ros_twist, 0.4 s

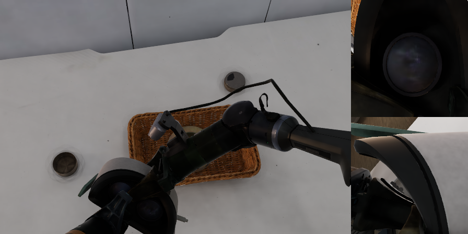R 251 80 214, -17 89 -43, 64 -23 -73, 70. L 195 120 202, 42 -44 -79, -47 64 -61, 15. Camera 8 62 926, 46 -10 -89, -21 -98 0

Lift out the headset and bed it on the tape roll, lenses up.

right_twist: {linear: {x: 0.012, y: -0.012, z: -0.050}, angular: {x: -0.13, y: 0.00, z: -0.05}}
right_gripper: {position: 0.036}
left_twist: {linear: {x: 0.035, y: -0.027, z: 0.057}, angular: {x: -0.17, y: -0.21, z: -0.01}}
left_gripper: {position: 0.000}
